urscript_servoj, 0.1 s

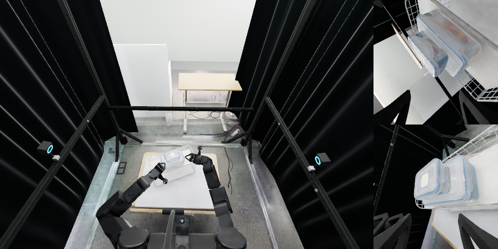R joints -42 7 19 -75 -70 -15 65, 595 -33 362, 42 79 -45, 23 -57 -79, 60. L joints 41 -40 -43 111 -50 -55 -9, 518 166 360, 81 -33 -48, -24 57 -79, 64. Camera -80 -1 1412, 71 -1 -71, 0 -100 2
servoj([-0.7304, 0.1265, 0.3366, -1.3078, -1.2272, -0.2679, 1.1285]) # right
rq_move(102) # right
servoj([0.7108, -0.7022, -0.7516, 1.9370, -0.8746, -0.9651, -0.1515]) # left
rq_move(93) # left

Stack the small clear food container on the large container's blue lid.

servoj([-0.7038, 0.1622, 0.3151, -1.3885, -1.2360, -0.2955, 1.1499]) # right
rq_move(100) # right
servoj([0.6933, -0.7154, -0.7238, 2.0083, -0.8451, -1.0031, -0.1785]) # left
rq_move(91) # left
